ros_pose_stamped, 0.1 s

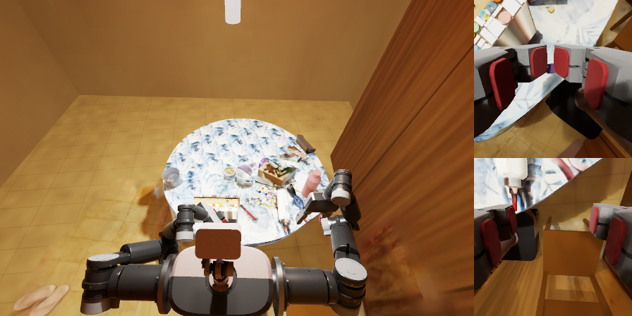R 340 -415 169, 1 3 -100, 1 -100 -3, 106. L 326 14 132, 23 -32 -92, -82 -57 -1, 13. Camera -126 -46 1246, 63 1 -77, 2 -100 0
right_pose: {position: {x: 0.3402, y: -0.4151, z: 0.1691}, orientation: {x: -1.000, y: -0.003, z: -0.004, w: 0.017}}
right_gripper: {position: 0.1058}
left_pose: {position: {x: 0.3256, y: 0.0143, z: 0.1317}, orientation: {x: 0.868, y: -0.454, z: 0.181, w: 0.091}}
left_gripper: {position: 0.0132}

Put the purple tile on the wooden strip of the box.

right_gripper: {position: 0.1060}
left_pose: {position: {x: 0.3267, y: 0.0139, z: 0.1461}, orientation: {x: 0.866, y: -0.454, z: 0.188, w: 0.093}}
left_gripper: {position: 0.0133}
